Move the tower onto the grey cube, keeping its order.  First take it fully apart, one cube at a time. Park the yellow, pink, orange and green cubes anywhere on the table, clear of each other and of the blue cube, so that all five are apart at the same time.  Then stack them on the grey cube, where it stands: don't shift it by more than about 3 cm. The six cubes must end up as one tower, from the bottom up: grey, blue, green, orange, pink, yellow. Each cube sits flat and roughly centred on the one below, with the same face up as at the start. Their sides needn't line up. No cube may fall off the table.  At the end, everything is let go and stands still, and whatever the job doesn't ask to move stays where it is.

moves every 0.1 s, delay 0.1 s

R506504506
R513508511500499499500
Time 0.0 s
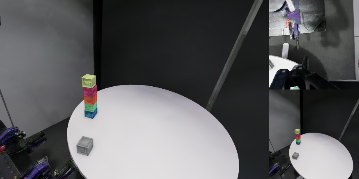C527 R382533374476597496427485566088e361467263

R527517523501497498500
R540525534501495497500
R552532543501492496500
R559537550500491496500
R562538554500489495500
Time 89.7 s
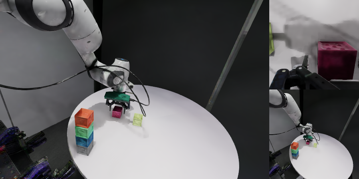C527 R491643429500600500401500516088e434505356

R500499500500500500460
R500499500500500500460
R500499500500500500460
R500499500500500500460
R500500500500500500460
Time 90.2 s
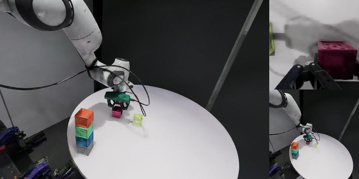C527 R491643429500600500401500516054e434504356

R499489499500500500460
R499478498500500500460
R497455493500500500460
R493433486499500500460
R485416471
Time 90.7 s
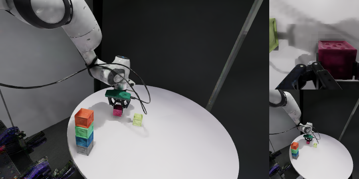C527 R492638431502600501401501516049e433501354

R478407456498500502490
R470408440497500503490
R464413428497500504490
R458423418498499504490
R454430414498498504490
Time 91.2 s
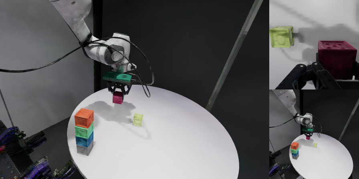C527 R490609421503600501402503518049e423480342

R449438410499498504490
R447443408499498504490
R445449405500497504490
R445454403500497504490
R448464407500497503490
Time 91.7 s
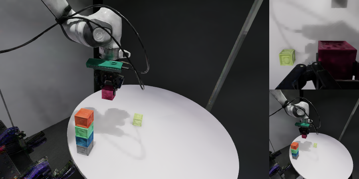C527 R479588394503600499402503519049e406461321

R450473412501497503490
R455485425501497503490
R459495436501497503490
R467506453501497503490
R474513465501497503490
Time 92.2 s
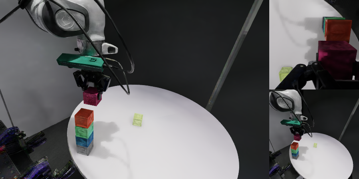C527 R467580368502600499402502519049e387455302

R481516478501497502490
R488518487501497501490
R492516493501497501490
R494515495501497501490
R496513496501497501490
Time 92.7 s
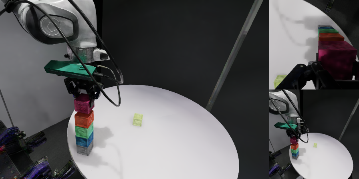C527 R462585362501600499402501519049e384455299

R496512496501497501490
R497510496501497501490
R497507496501497501490
R497505496501497501490
R497504496501497501490
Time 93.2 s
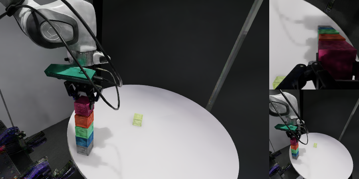C527 R462587362501600499402501519049e385455300

R497504496501497501490
R497504497
R497503498
R497501500
R498500501
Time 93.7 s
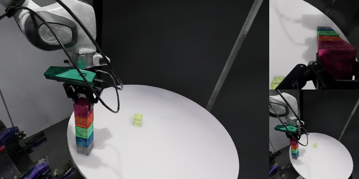C527 R461588361500600500401500516049e385455300

R498499502
hold
hold
hold
hold
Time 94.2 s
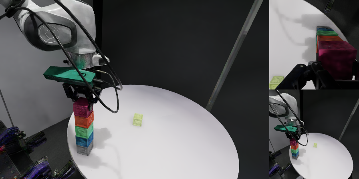C527 R461589361500600500401500516049e385455300

hold
R500499499500501500539
R500499500500501500539
R500499500500501500539
R500499500500501500532
R500488500500501500523
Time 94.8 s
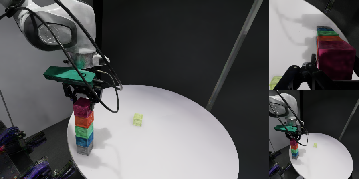C527 R461588361500600500401500516069e385455300

R500477500500501500514
R505463504500500500505
R509452509
R525461523
R538475535
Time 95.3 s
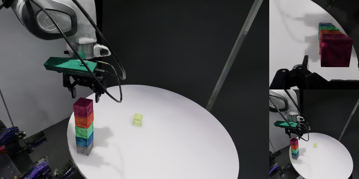C527 R464579363502600502401502516088e382455298

R550503547497501503500
R559527555496501505500
R563548560496501505500
R567560564496501505500
R568567565497501504500
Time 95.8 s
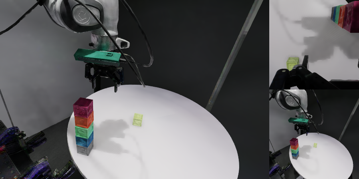C527 R480577377503600502401502516088e396457309

R568569564497501503500
R566570563498501502500
R565571562
R563573560
R562575559
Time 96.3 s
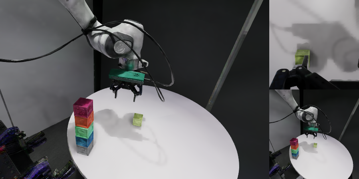C527 R502599396500600501401500516088e422472330

R558575554
R553576550
R541566539
R529556529
R517537518497501501500
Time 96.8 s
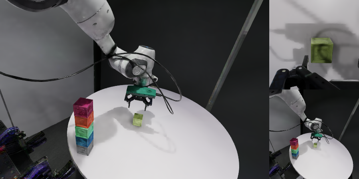C527 R520622411501600503401501516088e439495344

R510520511497501501500
R505509506497501501500
R502504503496501501500
R500504501496501502500
R499506500497500501500
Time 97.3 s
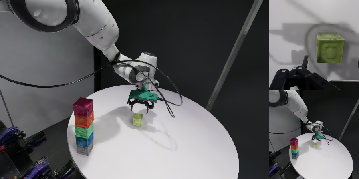C527 R523628415500600502401500517088e442504347

R501507499
R502506497
R502503497
R502500497
R501498498
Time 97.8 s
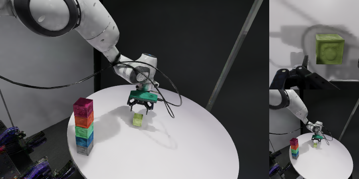C527 R523630415500600500401499517088e442507348

R500497499
R499498499
R499498499
R499498498
R499498498
R499498498
R499498498
R499498499
R499498499
R498499499
R498499499
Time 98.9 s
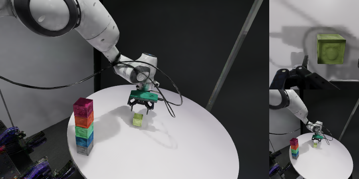C527 R523629415500600500401500516088e442507348

R498500499
R498500498
R498500499
hold
hold
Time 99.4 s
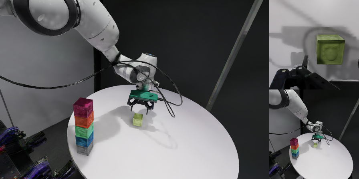C527 R523629415500600500401500516088e442506348

R500508500
R501516501
R501526501
R503535503
R505537505
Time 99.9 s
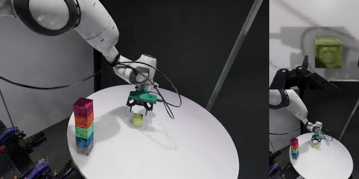C527 R521632414499600499401499516088e442507348

R508535507
R510529509502500498500
R512523510502500497500
R513517511503500497500
R513512511503500497500
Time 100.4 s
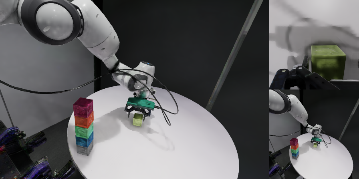C527 R520640412497600497401498516088e444511349

R512510511503500497500
R511508510503500497500
R511508510503500497500
R510508510502500497500
R509508508
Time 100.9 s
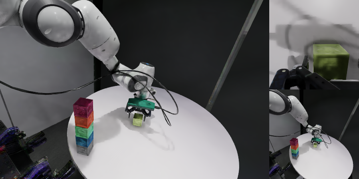C527 R521641413499600498401499516088e444513350

R506507506
R504505504
R502501502
hold
R499497500
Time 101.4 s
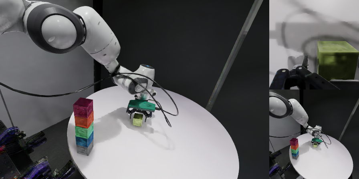C527 R523644415500600500401500516088e445516350

R498497499
R498498498
R498499497
R498499497
R498499497
R498499497
R498499497
R498499497
R498499498
R498498498
R498498499
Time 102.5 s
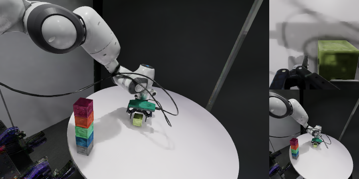C527 R523644415501600500401501516088e445516350

R498498499
R499498499
hold
hold
hold
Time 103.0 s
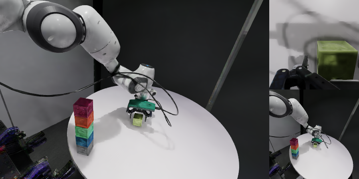C527 R523643415500600500401501516088e444516350

R500500500500500501460
R500500500500500501460
R500500500500500501460
R500500500500500501460
R500500500500500501460
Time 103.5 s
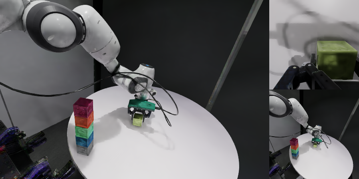C527 R523643415500600499401500516061e444515350

R500500500500500500460
R500491500500500500460
R500481500501500500460
R497459498501500500460
R493440494
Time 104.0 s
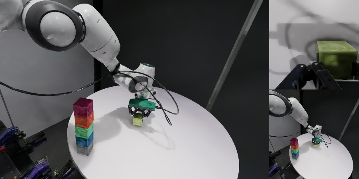C527 R523641415501600500401501516049e444513350

R484424486
R476414479
R466414470
R459416463
R452423457
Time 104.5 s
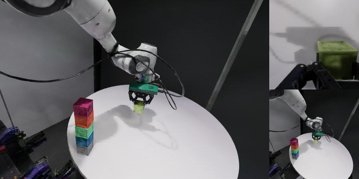C527 R520614412501600500401501517049e437494344

R447428453
R443433449
R441437447
R438441445
R437444444
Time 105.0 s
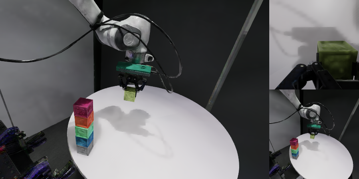C527 R504589398500600500401500517049e420471330

R435448442
R434452441
R433458440
R433463439
R439474444
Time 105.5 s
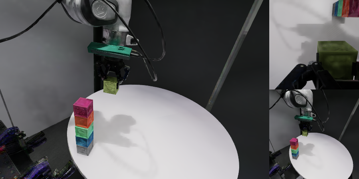C527 R482571379499600499402499518049e398457311

R445482448
R456495458
R465504466
R478513477
R489517486
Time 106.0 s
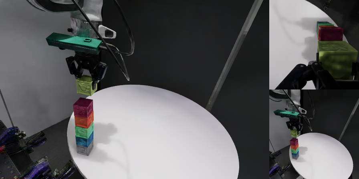C527 R462567363498600499402498518049e378455294

R499518495501498497490
R506517500502498497490
R509514503502498497490
R510512505502499497490
R511510506502498497490
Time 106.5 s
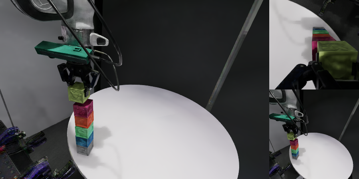C527 R458572360497600498402498518049e375456292

R511509506502498497490
R511507506502498497490
R511505506502498497490
R511503506502498497490
R511502506502498497490
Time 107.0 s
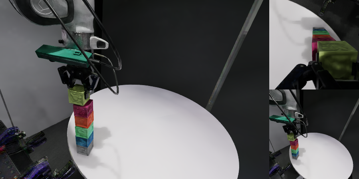C527 R458574360497600498402498518049e376456293

R511502506502498497490
R509502504501498497490
R506502502
R504501501
R502500500
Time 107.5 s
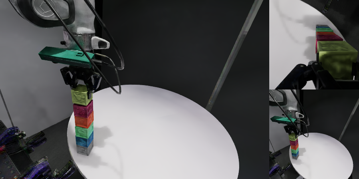C527 R460575361500600500401500517049e377455294

hold
hold
hold
hold
R500499501500500500540
R500499501500500500540
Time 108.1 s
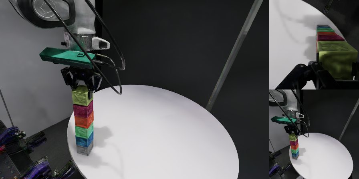C527 R461575361500600500401500516049e377455294

R500499501500500500540
R500499501500500500532
R500487501500500500523
R499476500500500500514
R497456494500500501505
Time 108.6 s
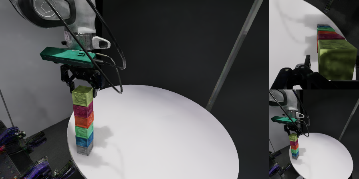C527 R462574362501600500401501516085e377456293

R494440486
R492440482
R491447479
R491467482
R492484487
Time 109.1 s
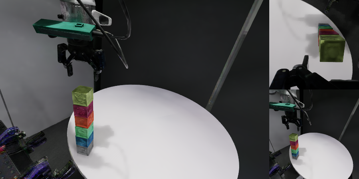C527 R462556359502600501401502517088e370457288

R493495491
R494500493498500503500
R494501494498500503500
R494501494498500503500
R496500496
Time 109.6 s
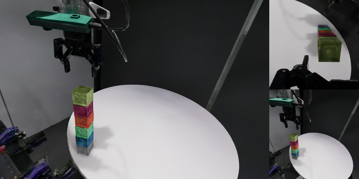C527 R461554357501600501401501517088e367458286

R497500498
R499499500
hold
R500498501
R500499502
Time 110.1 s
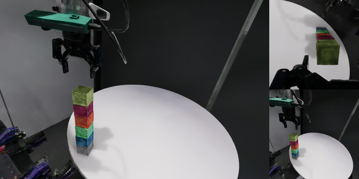C527 R460554356500600500401500517088e367458285

hold
hold
hold
hold
hold
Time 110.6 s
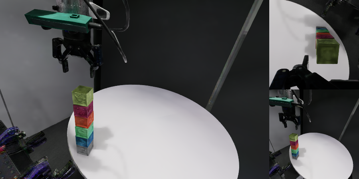C527 R460554356500600500401500516088e367458285

hold
hold
hold
hold
hold
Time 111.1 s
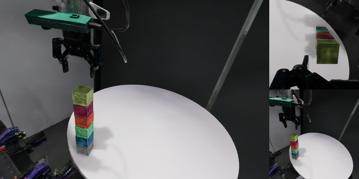C527 R460554356500600500401500516088e367458285

hold
hold
hold
hold
hold
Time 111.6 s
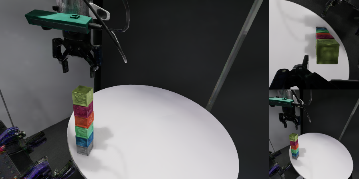C527 R460554356500600500401500516088e367458285

done
